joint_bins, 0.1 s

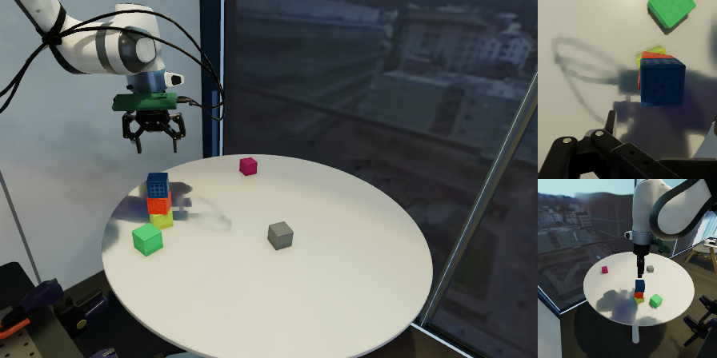R joints 9 16 15 -122 -11 140 -17, 536 233 230, 3 -1 -100, -76 65 -3, 88. Camera 123 -460 578, 70 54 -47, 64 -77 8

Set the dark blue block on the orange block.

128 128 128 128 128 128 128 255
